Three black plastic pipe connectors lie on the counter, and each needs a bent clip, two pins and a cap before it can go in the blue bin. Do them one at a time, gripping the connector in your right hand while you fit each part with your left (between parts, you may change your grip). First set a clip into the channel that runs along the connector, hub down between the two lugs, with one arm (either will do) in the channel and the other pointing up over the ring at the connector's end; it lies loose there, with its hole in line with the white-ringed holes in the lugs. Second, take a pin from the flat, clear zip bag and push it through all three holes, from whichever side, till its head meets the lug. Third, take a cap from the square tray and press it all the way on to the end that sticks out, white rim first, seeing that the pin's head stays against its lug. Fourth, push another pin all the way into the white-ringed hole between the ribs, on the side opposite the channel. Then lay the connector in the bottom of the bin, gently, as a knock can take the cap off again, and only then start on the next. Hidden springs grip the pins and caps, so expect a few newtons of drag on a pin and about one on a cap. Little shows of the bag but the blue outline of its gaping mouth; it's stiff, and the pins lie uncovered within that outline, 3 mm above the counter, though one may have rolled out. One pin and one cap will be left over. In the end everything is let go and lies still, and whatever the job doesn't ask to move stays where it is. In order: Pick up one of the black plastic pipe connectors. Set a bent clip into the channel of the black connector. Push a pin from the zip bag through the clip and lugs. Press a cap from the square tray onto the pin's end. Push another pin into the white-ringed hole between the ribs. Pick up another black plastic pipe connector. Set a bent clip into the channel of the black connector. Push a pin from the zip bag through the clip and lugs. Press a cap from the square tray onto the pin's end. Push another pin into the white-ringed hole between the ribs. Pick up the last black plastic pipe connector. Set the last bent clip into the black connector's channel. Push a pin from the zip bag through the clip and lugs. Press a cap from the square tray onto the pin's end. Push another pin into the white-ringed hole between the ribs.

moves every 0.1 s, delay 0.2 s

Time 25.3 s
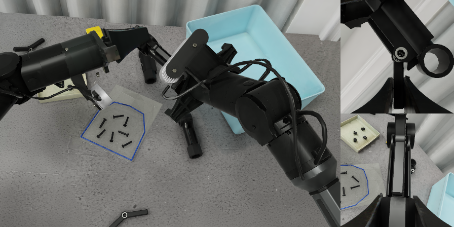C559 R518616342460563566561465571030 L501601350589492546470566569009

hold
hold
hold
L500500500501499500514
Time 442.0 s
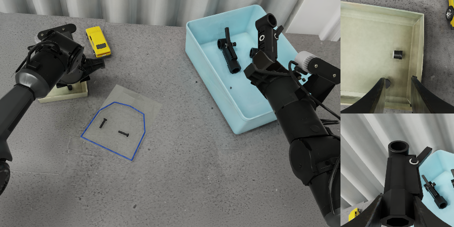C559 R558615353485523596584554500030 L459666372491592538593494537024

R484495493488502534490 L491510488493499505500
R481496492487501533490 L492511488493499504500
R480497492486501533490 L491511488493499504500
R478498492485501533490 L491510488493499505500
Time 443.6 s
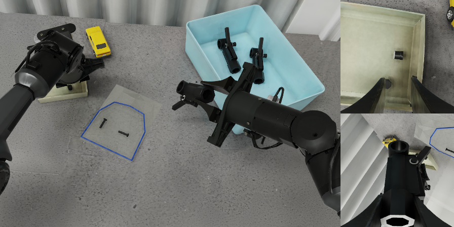C559 R529625339436547561459546421030 L458666372491592538593494537024

R487498494480498521490 L492511488493499505500
R490497494484497516490 L492510488493499504500
R492496494488497513490 L491510488493499504500
R493495493493495509490 L492510488493499505500
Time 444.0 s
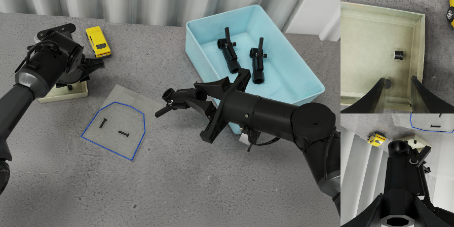C559 R526626339427544553448515416030 L458666372491592538593494537024

R493494492496495506490 L492511488493499505500
R493494492498494504490 L492511488493499504500
R493494491499494503490 L492510488493499504500
R493494491499494502490 L492511488493499505500
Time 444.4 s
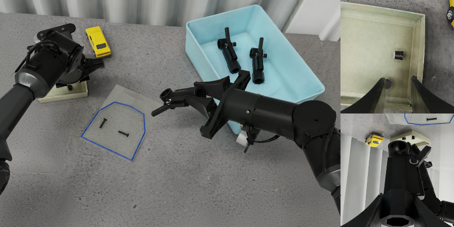C559 R526626340426542552445505417030 L458666372491592538593494537024

R493494491499494502490 L492510488493499505500
R493494491499494502490 L492510488493499504500
R493494491499494502490 L492511488493499505500
R493494491499494502490 L492511488493499505500
R494495492499494502490 L492510488493499504500
R495496493499495502490 L491510488493499504500
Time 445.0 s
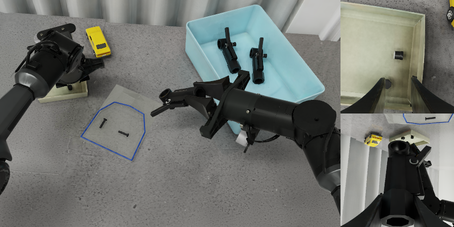C559 R525626340425542551445504416030 L458666372491592538593494537024

R495496493499495502490 L491511488493499505500
R495496493500496502490 L492511488493499505500
R496496493500496502490 L492511488493499504500
R496496494500496501490 L492510488493499504500
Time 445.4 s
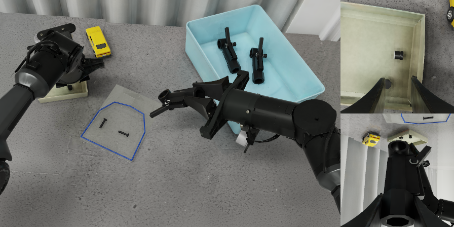C559 R525626339424542550446504416030 L458666372491592538593494537024

R495496493500496501490 L492510488493499505500
R496496493500496501490 L492510488493499505500
R496496493500496501490 L492510488493499504500
R495496493500495501490 L492510488493499504500
R495496493500496501490 L492510488493499505500
R495496493500496501490 L492510488493499505500
R496496494500496501490 L492511488493499504500
R495496493500495501490 L492511488493499505500
R495496493499495502490 L492510488493499505500
R495496493500496501490 L492510488493499504500
R496496493500496501490 L491512489493501505500
R496496494500496501490 L492516491493507505500
R495496493500496501490 L492521493493513505500
R496496493500496501490 L491526495493519505500
R495496493500496501490 L492529496494521505500
R495496493499495501490 L492527495494520505500
R495496493500495501490 L494523493495515504500
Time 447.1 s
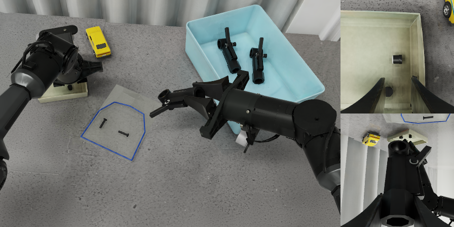C559 R525626339424542550446504416030 L457669374495592539597495523024

R495496493500495502490 L495518491494508504500
R496497493500496501490 L497514489494503502500
R496497493500496501490 L497512488493501502500
R496497493499496501490 L497512488493500502500
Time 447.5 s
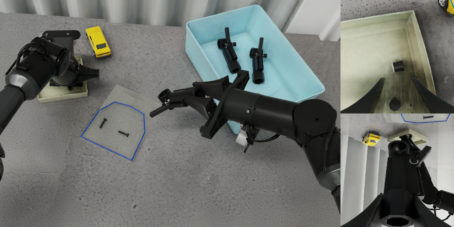C559 R525626339424542550446504416030 L456672375499591541600498507024

R496497493499496501490 L496512488493500502500
R495497493499496502490 L496512488493500502500
R495497493500496501490 L496512488493500502500
R496497493500496501490 L496512488493499502500
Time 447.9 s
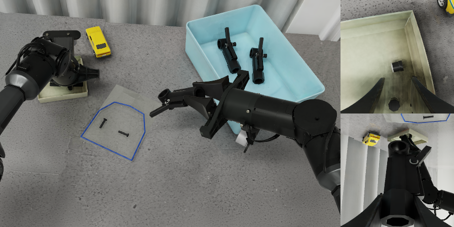C559 R525626339424542550446504416030 L456672375500591541600498506024

R496497493500496501490 L496512488493499502500
R495497493500495501490 L497511489494499502500
R495497493500495501490 L497510489494500502500
R495497493500495501490 L497510489494500502500
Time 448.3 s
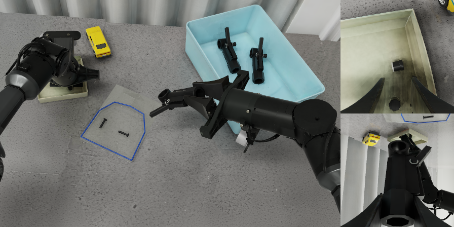C559 R525626339424542550446504416030 L456673375499592540600498506024

R496497493500496501490 L497510489494500502500
R496497493500496501490 L497510489494500502500
R496497494500496501490 L497510489494500502500
R497497495500497501490 L497508491495500501500
R497497495500497501490 L498506493496499501500
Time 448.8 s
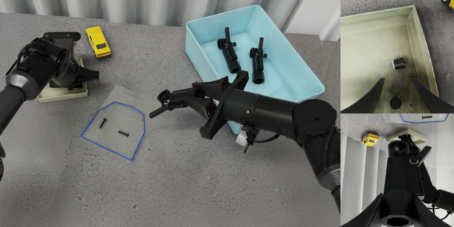C559 R525626339424542550447504415030 L456673374499592539600498506024

R497497495500497501490 L498506493496499501500
R497497495500497501490 L498506493497499501500
R497497495500497501490 L498506494497500501500
R497497496 L498505494497500501500
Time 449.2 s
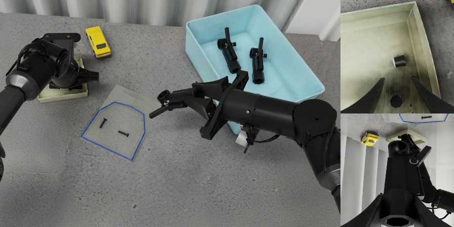C559 R525626339424542549447504415030 L456674374499592538600499506024

R498497498 L498504495
R499497499 L498504495
R500497500 L499504495
R500498500 L499504495
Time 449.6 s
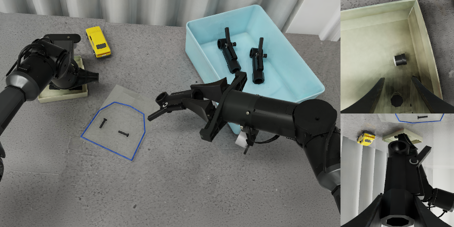C559 R524626338422542547449503414030 L456674374499593538600499506024

R500498500 L498504495
R499498500 L498504495
R499498499 L499504494497500501500
R499498500 L499504494497500501500
R499498500 L499504495
R499498500 L498504495497500501500
L498504495
R499498499 L498504494
L499504494
L499504495
L498504495
L498504495
L498504494
L499504495
L499504495
L499504494
L498504494
L498504495
L498504495
L499504494
L499504495
L499504495
L498504494
L498504494
L499504495
L499504495
L499504495
L498504494
L498505493496499501500
L498506491496499501500
L497507491496499502500
L497507491496499502500
L497504493496499501500
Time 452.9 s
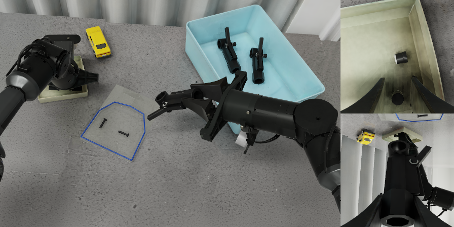C559 R524625338422541547449503414030 L456675373498593536600499507024

L497503494497499501500
L498503494497499501500
L498502495
L498503495
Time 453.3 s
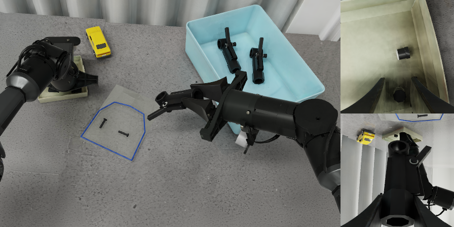C559 R524625338422541547449503414030 L455676372498594535600500507024

L498502496
L498502496
L498502496
L498502496
L499502496
L499502496
L498502496
L498502496
L498502496
L498502496
L499502496
L499502496
L499501497
L499502498
L499502498
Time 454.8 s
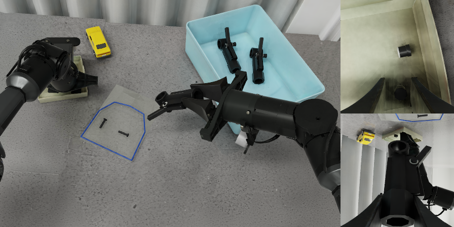C559 R524625338422541547449503414030 L455676372498594534600500507024

L499501498
L499501498
L499502498
L499502498
L499501498
L500500499500500500500
L501499501
L501498502501500499500
L501498503
L501498502
L501498502
L501499502
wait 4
L501500500501501500476
L501500500501500500476
L501500500501500500489
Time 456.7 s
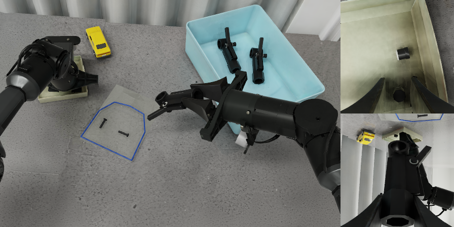C559 R524625338422541547449503414030 L455675372498594535600500507018

L500500500501500500491
L499500500500500500491
L499500500500500500491
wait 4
L499487503503502501491
L498475507506503502491
L494456519516508507491
L489440529524513512491
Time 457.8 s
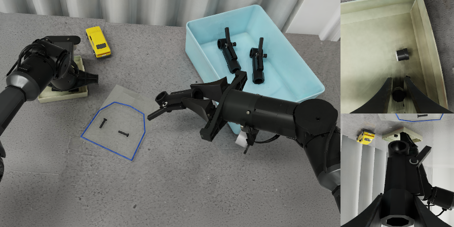C559 R524625338422541547449503414030 L456675373498593536600500506010

L487432537531518517491
L488429541534521520491
L492431538534522522491
L496432535534522523491
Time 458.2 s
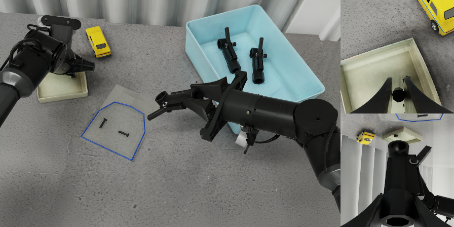C559 R524625338422541547449503414030 L453661381495584555599511493010

L502432530534523524491
L507434525533523524491
L513436519532524525491
L517437514531525525491
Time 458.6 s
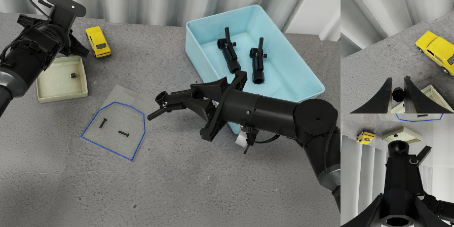C559 R524625338422541547449503414030 L452644392494561579589539476010

L523439507531526526491
L527440502531526525491
L533445495530527525491
L537448490529528525491
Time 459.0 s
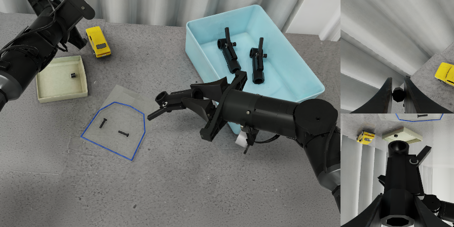C559 R524625338422541547449503414030 L456631398504537593566568470010

L540455483528528525491
L541459478527528524491
L542465472526528523491
L543469467525529522491
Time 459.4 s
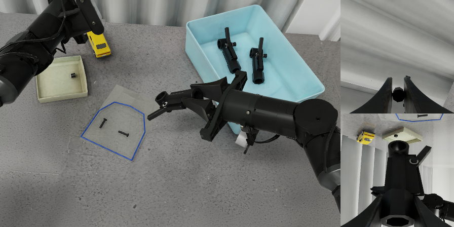C559 R524625338422541547449503414030 L467620397526516595534591476010

L543476461524529521491
L542481457523530521491
L540488453522530520491
L537493450520530519491
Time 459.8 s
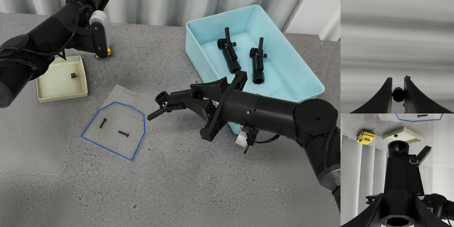C559 R524625338422541547449503414030 L481614388554505584501600494010

L534500446519530517491
L530505443518531516491
L525510440516532515491
L521514439515532514491
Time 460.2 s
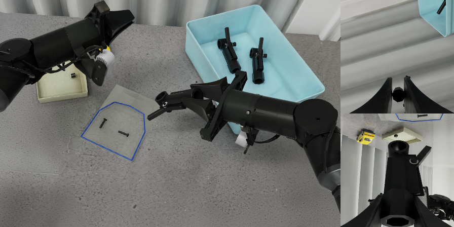C559 R524625338422541547449503414030 L494616372579507560477595520010

L517516441512530512491
L514517444509528509491
L518517460503520504491
L524517473499514500491
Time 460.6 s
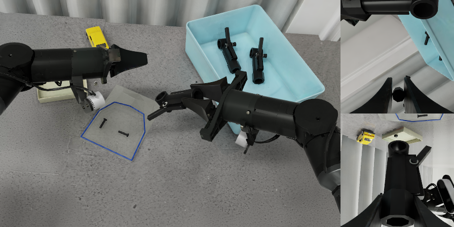C559 R524625338422541547449503414030 L501623352594518528470583546010

L525513485496507497491
L523512492494504495491
L515508499493501495491
L509503503493499495491
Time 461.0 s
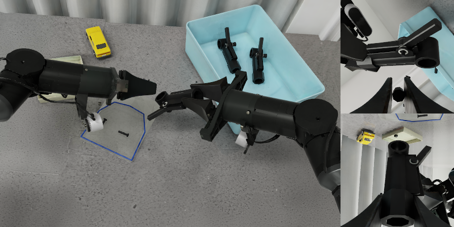C559 R524625338422541547449503414030 L506629341596524511474579556010

L506499504494498494491
L506497504494497494491
L506496504494497494491
L506497504494497494491
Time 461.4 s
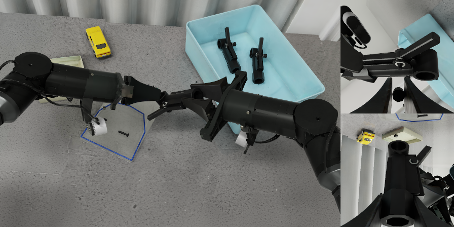C559 R524625338422541547449503414030 L508631340596525509474579556010

L506496505494497494491
L506496505494497494491
L506496505494497494491
L505496505494497494491
L505496505494497494491
L505496505494497494491
L505496504495497494491
L505496504495497494491
L504496505495497494491
L504495505495497494491
L504495505495497495491
L504495505496497495491
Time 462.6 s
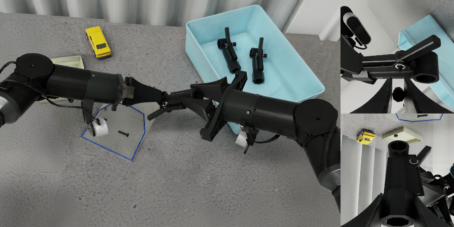C559 R524625338422541547449503414030 L508632340596525508475580555010

L504495505495497495491
L504495505495497495491
L504495505496497495491
L504495505496497495491
L504495505496497495491
L504495505496497495491
L504495505496497495491
L504495505496497495491
L503496505496498495491
L502498504497498497491
L501499502
hold
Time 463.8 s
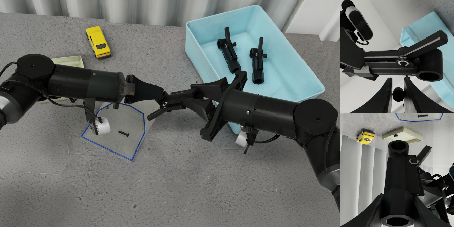C559 R524625338422541547449503414030 L509631341597522509477582553010

hold
hold
hold
hold
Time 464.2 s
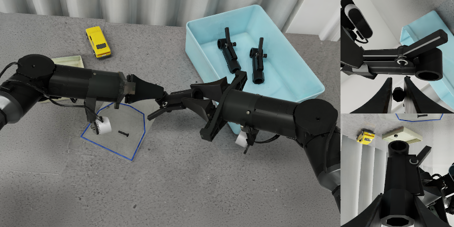C559 R524625338422541547449503414030 L509631341597521510477582552010

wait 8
L501501499497500499491
L501501498493500499491
L502501497492500499491
L502501497492500500491
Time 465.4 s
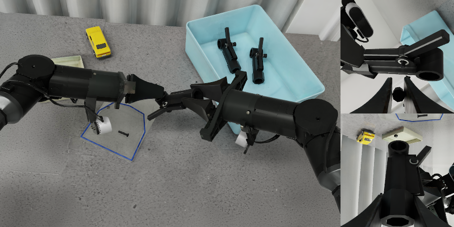C559 R524625338422541547449503414030 L510631341597521510477584550010

L502501498495500500491
L501501498497500500491
hold
hold
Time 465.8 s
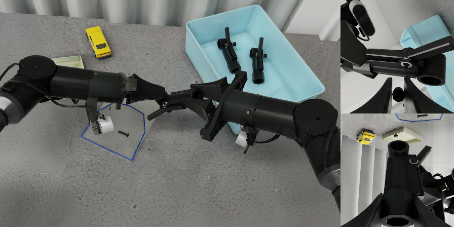C559 R524625338422541547449503414030 L510631341597521510477587543010

hold
hold
L500500500496500500491
L500500500492499500491
L500500500490498499491
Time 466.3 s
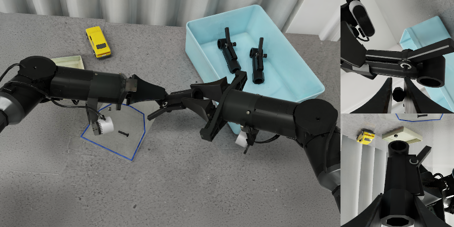C559 R524625338422541547449503414030 L510631341597521510477588542010

L500500500491499499491
L500500500494499500491
L500500500497500500491
hold
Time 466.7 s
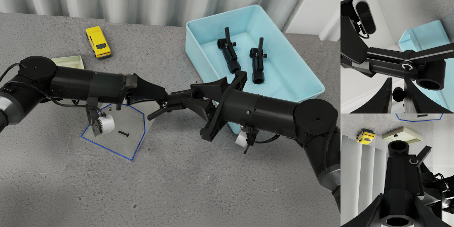C559 R524625338422541547449503414030 L510631341597521510477591533010

hold
hold
L500500500497500500491
L500500500494499500491
L500500500491499499491
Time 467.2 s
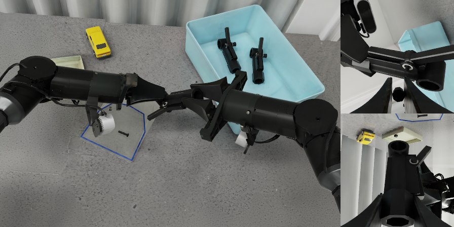C559 R524625338422541547449503414030 L510631341597521510477592531010

L500500500489498499491
L500500499490498499491
L500500500492499500491
L500500500495499500491
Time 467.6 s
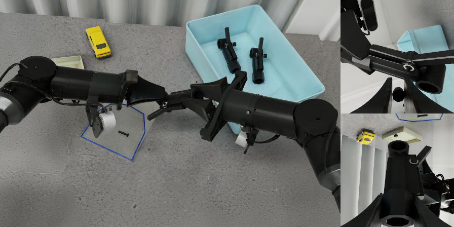C559 R524625338422541547449503414030 L510631341597521510477595522010

hold
hold
hold
hold
